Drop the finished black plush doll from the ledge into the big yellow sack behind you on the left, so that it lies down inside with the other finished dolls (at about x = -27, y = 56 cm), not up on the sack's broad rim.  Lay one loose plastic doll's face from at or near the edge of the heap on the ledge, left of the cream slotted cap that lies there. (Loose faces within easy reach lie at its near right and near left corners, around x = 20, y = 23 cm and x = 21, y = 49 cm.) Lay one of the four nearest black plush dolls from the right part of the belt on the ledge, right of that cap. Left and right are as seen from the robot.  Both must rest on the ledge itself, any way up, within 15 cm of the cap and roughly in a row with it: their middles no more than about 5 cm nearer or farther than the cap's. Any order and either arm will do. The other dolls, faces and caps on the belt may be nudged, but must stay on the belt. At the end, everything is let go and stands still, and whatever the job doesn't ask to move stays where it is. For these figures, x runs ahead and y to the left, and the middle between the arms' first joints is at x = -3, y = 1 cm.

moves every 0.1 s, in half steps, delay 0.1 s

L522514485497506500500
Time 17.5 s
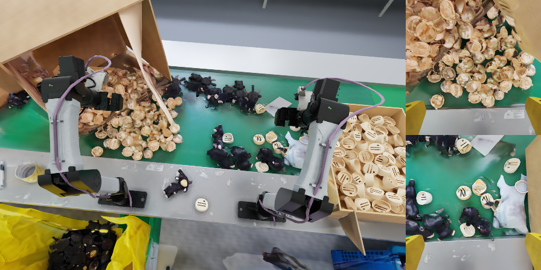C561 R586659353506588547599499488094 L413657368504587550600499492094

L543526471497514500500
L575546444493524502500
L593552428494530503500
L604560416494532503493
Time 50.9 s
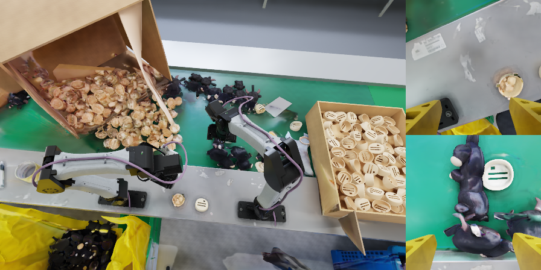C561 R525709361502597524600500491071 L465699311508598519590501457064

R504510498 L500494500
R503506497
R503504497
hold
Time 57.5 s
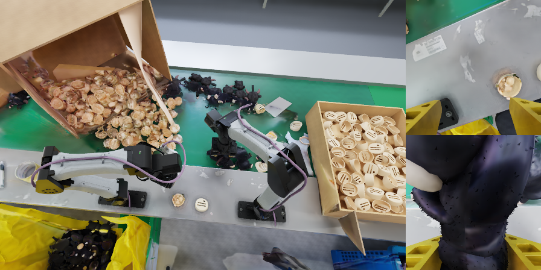C561 R526709332503600497600497495046 L465698311509598519591500458064

R502512353504510504490
R500512351504512504490
R502516350504514504490
R502520350503516503490
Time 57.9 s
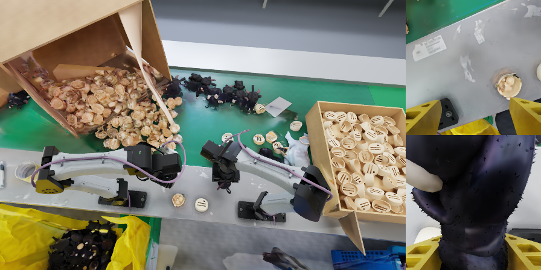C561 R526711309502600498600498498046 L465698311509598519591500458064

R504544377500520500490
R506566405500524500490
R502578450501526501490
R493578480503522506490
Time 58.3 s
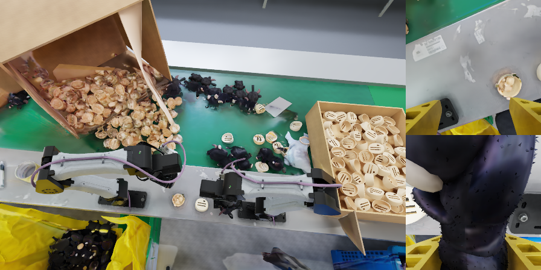C561 R529720287505600498600495498046 L465698311509598519591500458064

R483562498503516508490
R480550504503510508490
R479528505503506508490
R485514505502502507490
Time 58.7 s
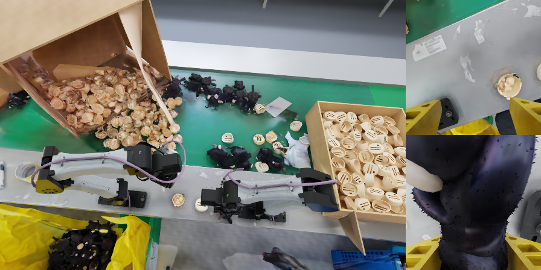C561 R528728286504600499600496491046 L465698311509598519591500458064

R490506505
R497504503
R500504503
R503504503
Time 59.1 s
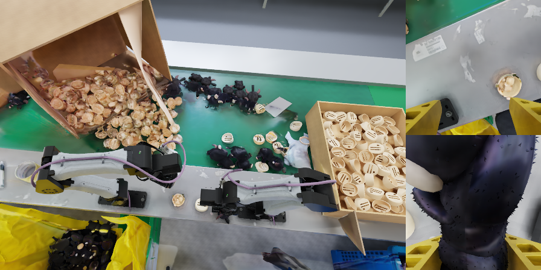C561 R526729286501600499600499491046 L465698311509598519591500458064

R503504503
R503504503
hold
hold
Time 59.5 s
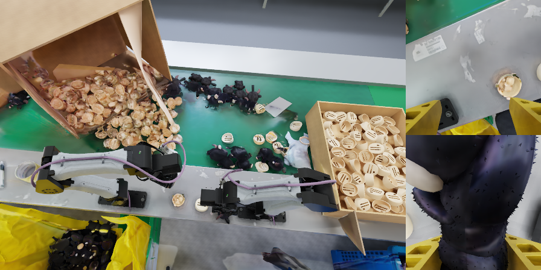C561 R527729286501600499600499491046 L465698311509598519591500458064

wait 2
R501500501501500499523
R501500501501500499523
R501500501501500499521
hold
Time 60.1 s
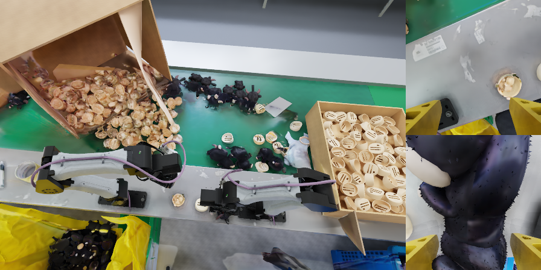C561 R527729286501600499600499491067 L465698311509598519591500458064

hold
hold
R501480501
R500462500
R499428501
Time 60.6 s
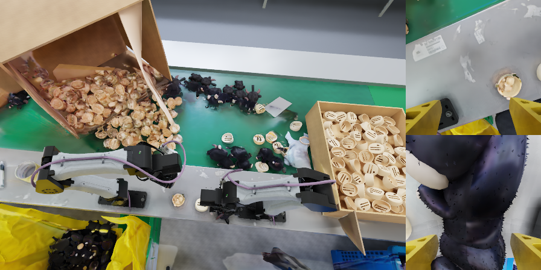C561 R527729286502600499600498491067 L465698311509598519591500458064

R496402504503500503500
R506390517508500500500
R520390529515500495500
R532406542521500489500
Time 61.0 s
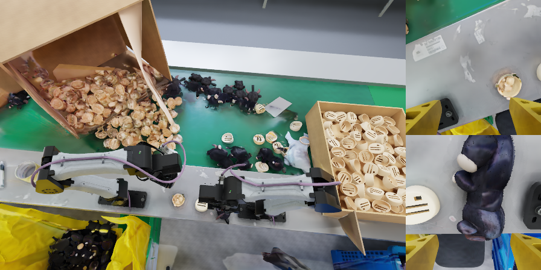C561 R524715288498600502600502490067 L465698311509598519591500458064

R536420549524500489500
R535440545524500489500
R530452538519498491500
R520468526514498494500
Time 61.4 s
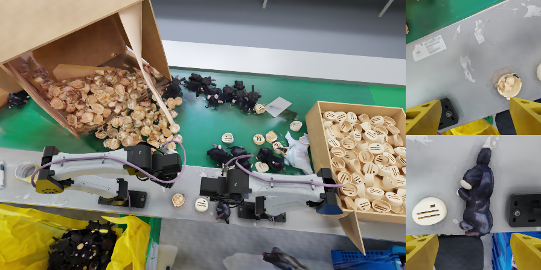C561 R526703294501599512599500489067 L465698311509598519591500458064

R512478516508498497500
R508486510
R503486506
R502488504
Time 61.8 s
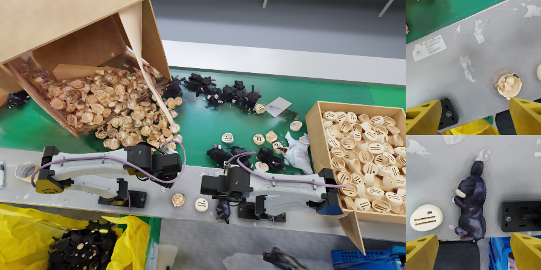C561 R528702296504599516599497490067 L465698311509598519591500458064

R500488503
R500490503
R500492503
R500496500
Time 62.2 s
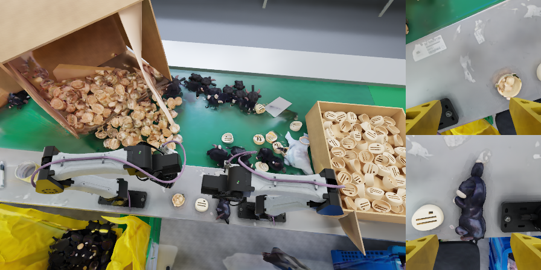C561 R529700297503599517600498490067 L465698311509598519591500458064

hold
hold
hold
hold
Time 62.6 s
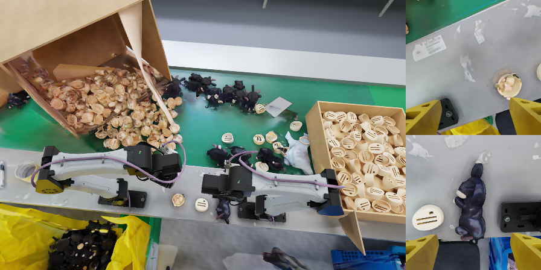C561 R529700297503599517600498490067 L465698311509598519591500458064

hold
hold
hold
hold
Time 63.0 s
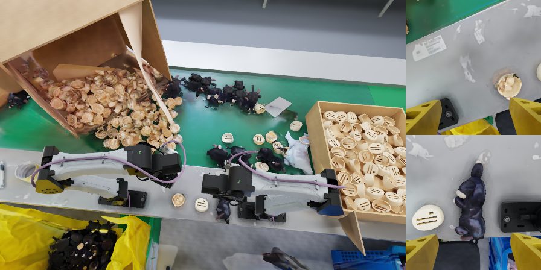C561 R529700297503599517600498490067 L465698311509598519591500458064

hold
hold
hold
hold
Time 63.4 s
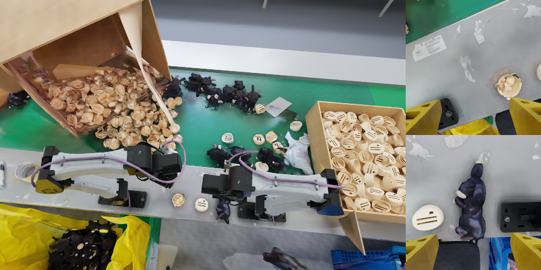C561 R529700297503599517600498490067 L465698311509598519591500458064

hold
hold
hold
hold
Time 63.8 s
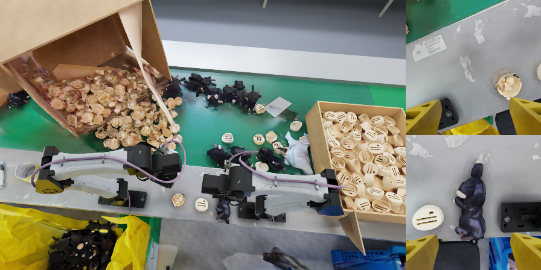C561 R529700297503599517600498490067 L465698311509598519591500458064

done
